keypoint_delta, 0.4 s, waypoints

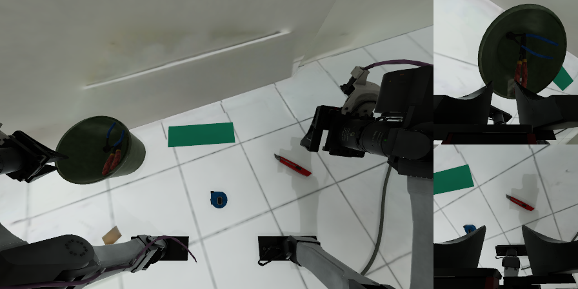R 261 404 159, -4 85 53, 99 10 -9, 72. L -472 463 125, -15 88 45, 69 -24 69, 41. Camera 696, -1 93 36, 100 1 0

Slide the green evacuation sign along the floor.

R435557521497466540484512491 L653489541487488515540515484
